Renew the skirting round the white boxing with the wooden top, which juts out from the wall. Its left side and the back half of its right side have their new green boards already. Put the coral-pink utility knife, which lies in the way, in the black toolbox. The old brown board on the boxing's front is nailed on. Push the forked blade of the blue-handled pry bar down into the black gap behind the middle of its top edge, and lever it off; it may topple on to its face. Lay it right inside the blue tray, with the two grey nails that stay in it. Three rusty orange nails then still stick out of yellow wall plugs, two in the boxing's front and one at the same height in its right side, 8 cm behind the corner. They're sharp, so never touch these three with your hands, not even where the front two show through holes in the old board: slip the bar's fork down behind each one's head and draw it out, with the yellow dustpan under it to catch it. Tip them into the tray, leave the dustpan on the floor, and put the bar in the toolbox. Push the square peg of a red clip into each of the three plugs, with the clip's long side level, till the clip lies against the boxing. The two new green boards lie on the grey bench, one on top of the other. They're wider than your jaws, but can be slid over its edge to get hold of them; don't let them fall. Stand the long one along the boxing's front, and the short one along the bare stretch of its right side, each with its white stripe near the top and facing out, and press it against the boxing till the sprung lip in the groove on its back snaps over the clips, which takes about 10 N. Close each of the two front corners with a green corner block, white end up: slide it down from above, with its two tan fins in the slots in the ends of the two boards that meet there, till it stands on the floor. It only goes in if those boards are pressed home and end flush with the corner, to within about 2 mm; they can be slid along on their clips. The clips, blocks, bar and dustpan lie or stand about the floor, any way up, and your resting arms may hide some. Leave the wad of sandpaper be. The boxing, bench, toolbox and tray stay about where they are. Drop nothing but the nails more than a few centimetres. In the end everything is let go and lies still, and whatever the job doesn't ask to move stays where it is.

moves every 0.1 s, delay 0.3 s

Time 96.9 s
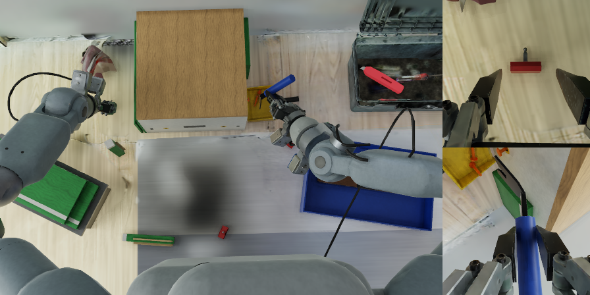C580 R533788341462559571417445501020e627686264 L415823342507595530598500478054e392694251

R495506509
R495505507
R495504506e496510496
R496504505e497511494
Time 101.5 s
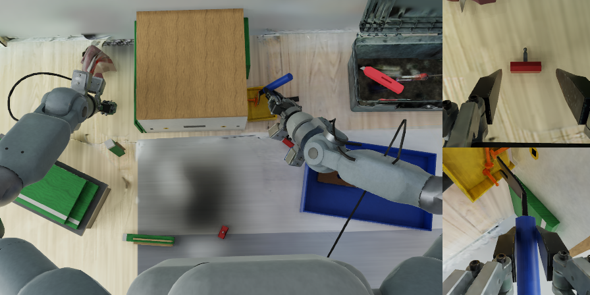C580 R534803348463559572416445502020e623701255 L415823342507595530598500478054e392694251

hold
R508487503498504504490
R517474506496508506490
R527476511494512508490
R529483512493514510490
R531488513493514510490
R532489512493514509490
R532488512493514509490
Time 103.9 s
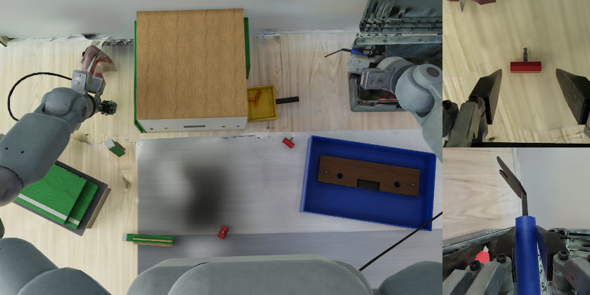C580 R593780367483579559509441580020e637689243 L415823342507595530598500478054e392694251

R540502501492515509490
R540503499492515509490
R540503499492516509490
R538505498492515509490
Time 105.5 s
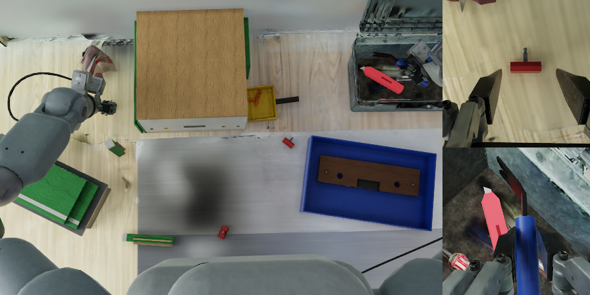C580 R630801365480588544568480570020e627698252 L415823342507595530598500478054e392694251

R503517499
R502510499
R501508499
R501508500
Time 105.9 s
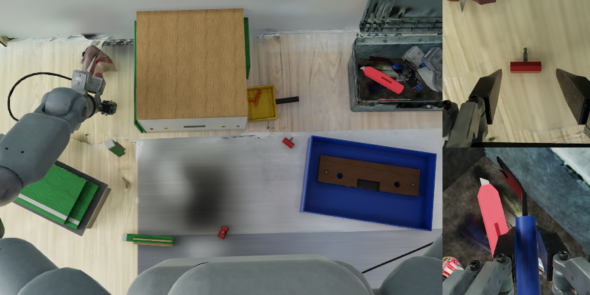C580 R630810365480588544568480570020e622701256 L415823342507595530598500478054e392694251

R500509500
R500507500
R501507499
R501507499
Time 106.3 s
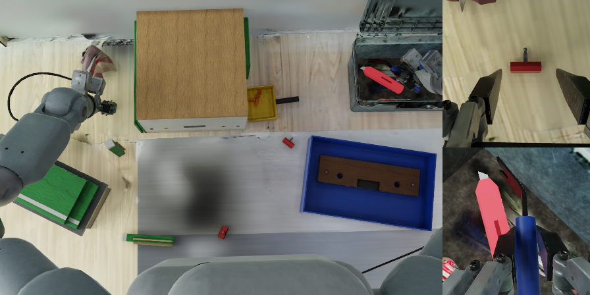C580 R630814365480588544568480570020e619702258 L415823342507595530598500478054e392694251

R501507500
R501505500
R501502500
hold
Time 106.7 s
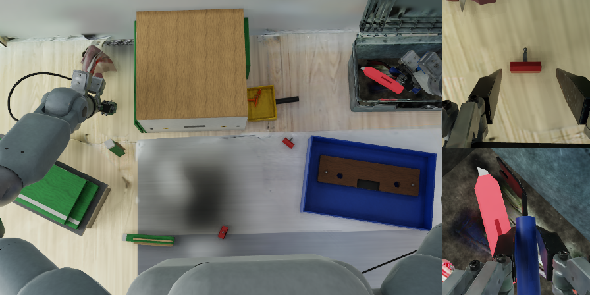C580 R630816365480588544568480570020e617703260 L415823342507595530598500478054e392694251

hold
hold
hold
R499501500499500500515
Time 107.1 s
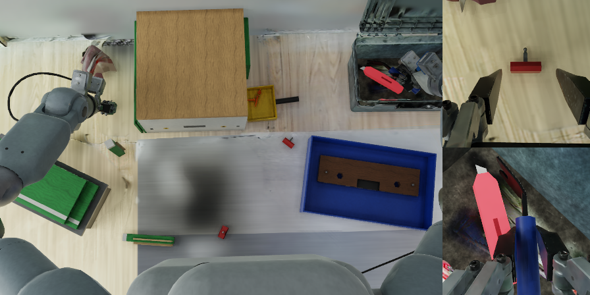C580 R630817365480588544569480570020e616703261 L415823342507595530598500478054e392694251

R499500500499500500515
R499500499500500500512
hold
hold
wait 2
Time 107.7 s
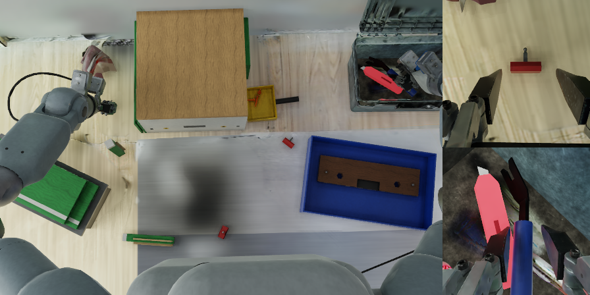C580 R630817365480588543568481570032e616703262 L415823342507595530598500478054e392694251

hold
hold
hold
hold
hold
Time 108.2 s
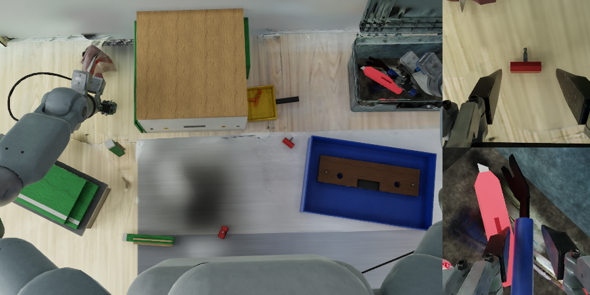C580 R630817365480588543568480570032e617702260 L415823342507595530598500478054e392694251

hold
R500482500
R500463500
R498447502
R493443502
R483445501500495500500
R475449498499493500500
R464471496499491501500
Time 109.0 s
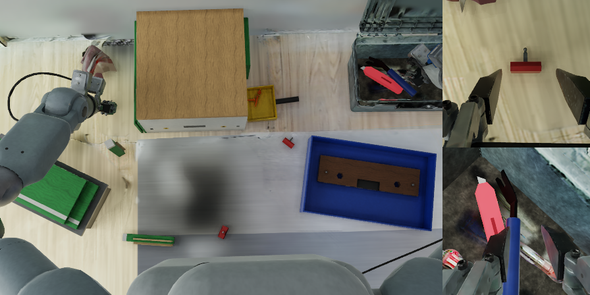C580 R632802365482588543570481569032e626698253 L415823342507595530598500478054e392694251

R461491494498491500500
R459503491497490500500
R470503494498493500500e495507501
R472502494498493500506e495507502
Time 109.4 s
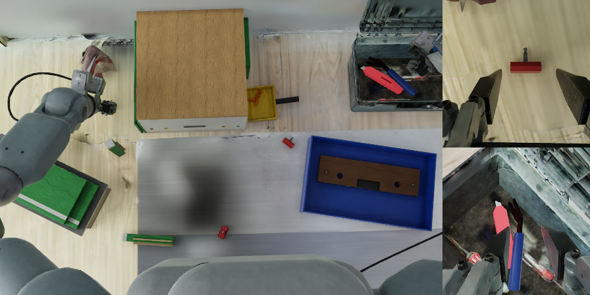C580 R623786364478589540563481575032e633692247 L415823342507595530598500478054e392694251

R466502493497492500506
R460503493497490500500
R470502495498493501500
R473504494498493500500
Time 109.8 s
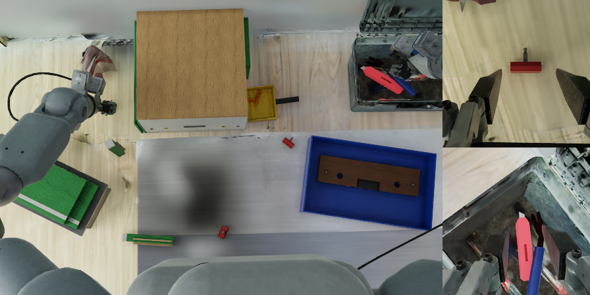C580 R611787361475590535555484582035e632693248 L415823342507595530598500478054e392694251

R469507492498491500500
R459509491497490500500
R473507494498493500500
R474509494498493500505
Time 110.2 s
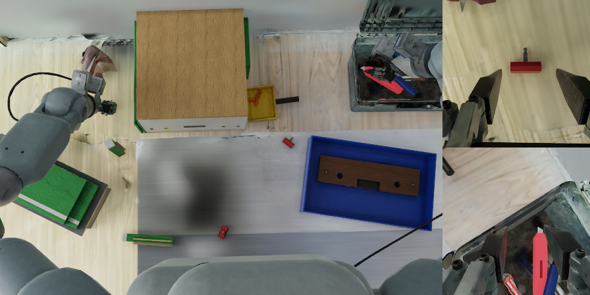C580 R599788358472591529546486588038e630694250 L415823342507595530598500478054e392694251

R472514492497492499505
R464517490497490500500
R476512493498493500500
R480514494498494500500e487510507
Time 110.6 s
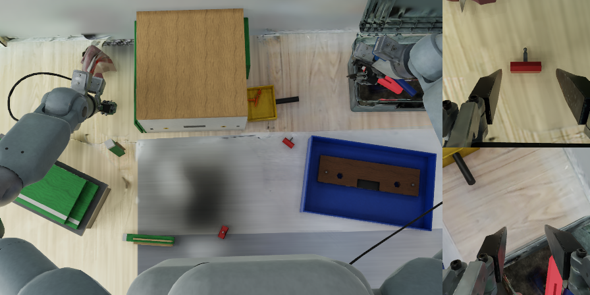C580 R588792356469592523536489593040e627696253 L415823342507595530598500478054e392694251

R475518493497492500500e484512509
R467521490496491501500
R479515493498494500500
R481515494498494499500
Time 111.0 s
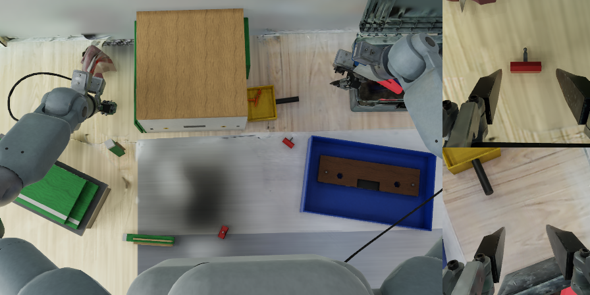C580 R577797353467593517525491596042e623700257 L415823342507595530598500478054e392694251

R476519493498492499500
R469521490497491500500
R479515492497493499500
R485512494498495499500
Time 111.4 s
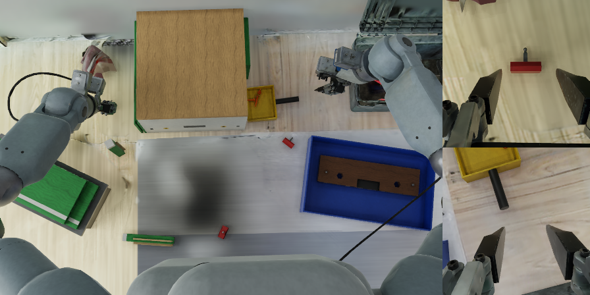C580 R567804350466593511515494599042e617703260 L415823342507595530598500478054e392694251

R485512496498495500500
R485512495498495500500
R489509496499496499500
R492507496499497499500
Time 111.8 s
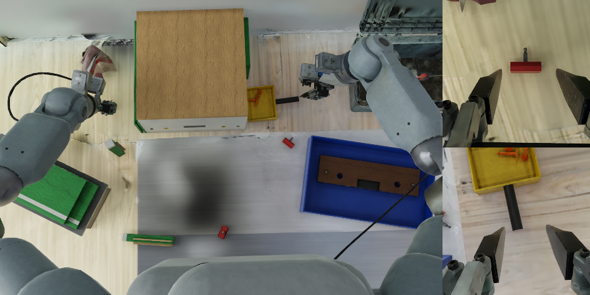C580 R558810348465594505506497600042e611705264 L415823342507595530598500478054e392694251

R492506497499497500500
R493505497
R495505497499498499500
R495505497
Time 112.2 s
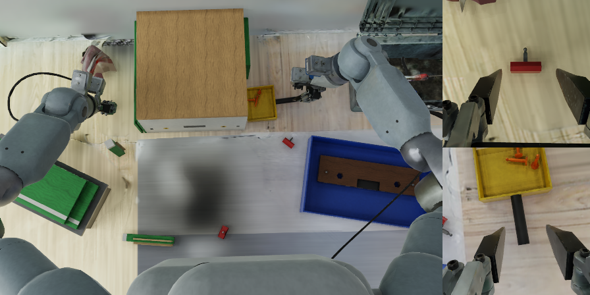C580 R554813346466594502501498600042e607707267 L415823342507595530598500478054e392694251

R494504498499498500500
R495504498
R497503498
R498502498
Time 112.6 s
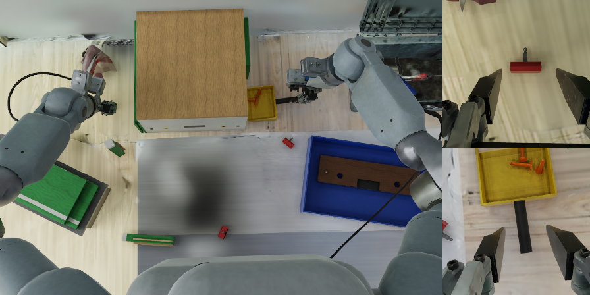C580 R551815346466594501499499600042e605707267 L415823342507595530598500478054e392694251

R499502499
R499502499
hold
hold
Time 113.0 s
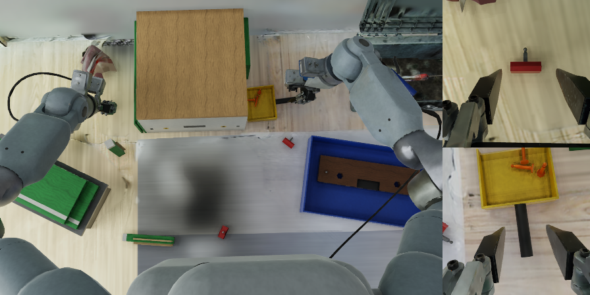C580 R551815345466594500498499600042e604708268 L415823342507595530598500478054e392694251

hold
R498511500500496500500
R497520500500494500500
R498522499499496499500
R502514500
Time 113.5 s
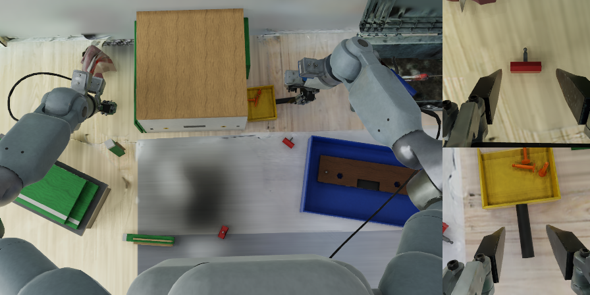C580 R550816345466594499497499600042e603708268 L415823342507595530598500478054e392694251

R502511501
R502511501
R501509500
R501507500
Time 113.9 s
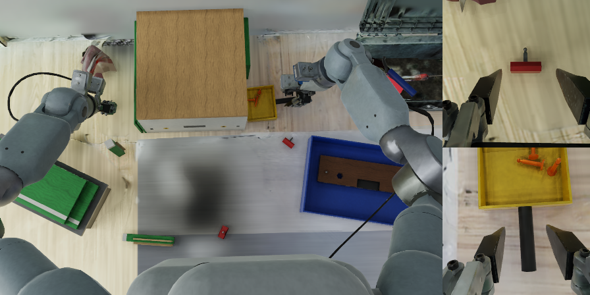C580 R549823345466594497491500600042e597709271 L415823342507595530598500478054e392694251

R500507501
R500507501
R501506501
R501505501
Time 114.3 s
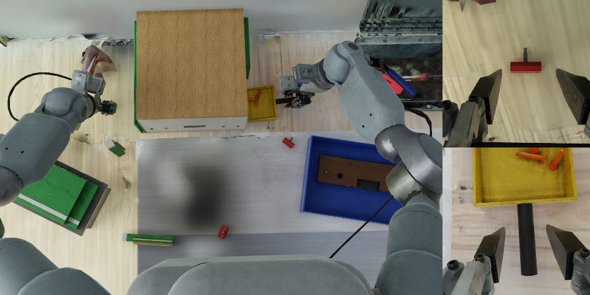C580 R549827345466594497492500600042e595710272 L415823342507595530598500478054e392694251

R501503500500500500460
R500500500500500500460
R500500501500500500469
R500500501500500500485
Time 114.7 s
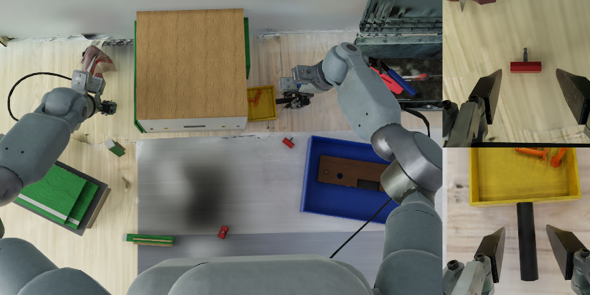C580 R549829345466594497492500600037e592710273 L415823342507595530598500478054e392694251

R501500500500500500485
R500500500500500500485
R500498500
R500496500
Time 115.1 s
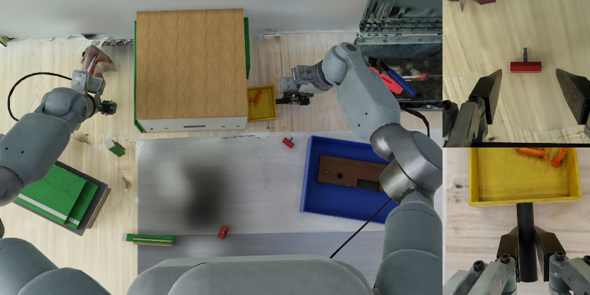C580 R549829345466594497491500600016e592710273 L415823342507595530598500478054e392694251

R500496500
hold
hold
hold
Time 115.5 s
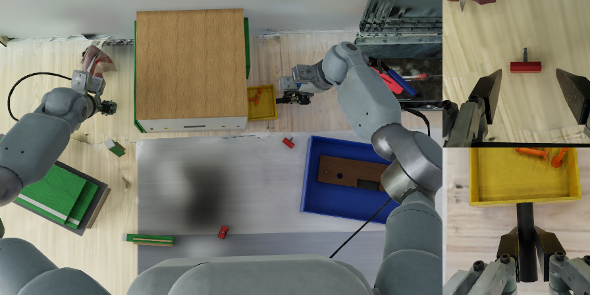C580 R549828345467594497491500600016e593710273 L415823342507595530598500478054e392694251

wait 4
R515487489500501500490
R530474478500502500490
R531474474501502499490
R517479474501502500490
R508482473
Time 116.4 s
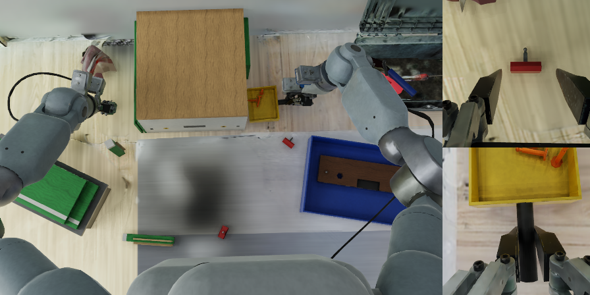C580 R554825342467594497493501600016e599709269 L415823342507595530598500478054e392694251

R509488482
R512489483500501500490
R514487478500503500490
R522487475
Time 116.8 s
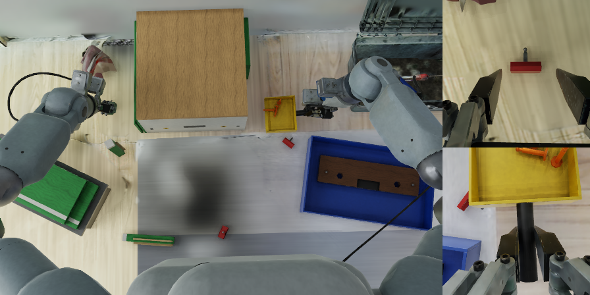C580 R563817332468595498496501600016e617706257 L415823342507595530598500478054e392694251

R513491483
R513493484501502500490
R518493479
R526494474500502499490
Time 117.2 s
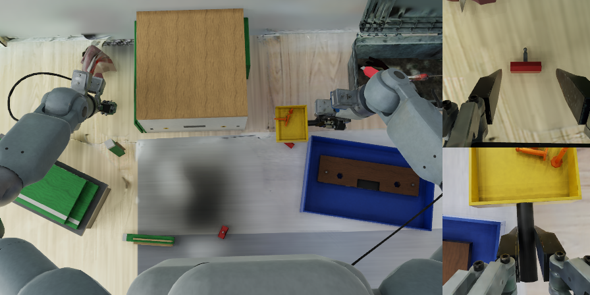C580 R571812323468595499499501600016e626701249 L415823342507595530598500478054e392694251

R515495483e511493481
R515497484500502500490e510494481
R520497480500503500490
R529499475500503499490
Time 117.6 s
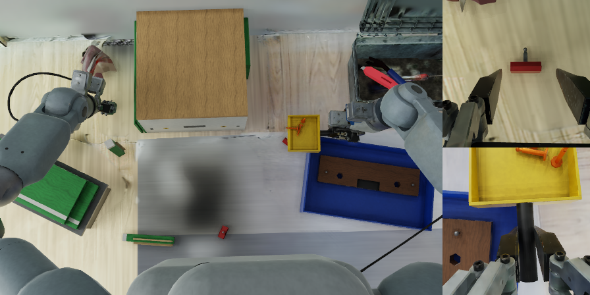C580 R579810315469595500502501600016e633696241 L415823342507595530598500478054e392694251

R517499483
R517500483500501499490
R521498481501502500490
R529499476500502499490
